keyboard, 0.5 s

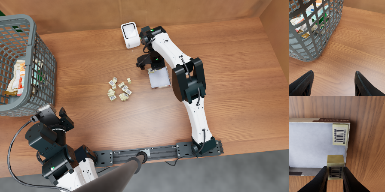R 62 767 422, 15 99 2, -17 1 98, 19. L -360 631 137, -40 50 77, 89 0 46, 52. Camera 824, -1 95 32, 100 1 0

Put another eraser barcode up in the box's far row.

R> d2 f16 k1 l1 x7
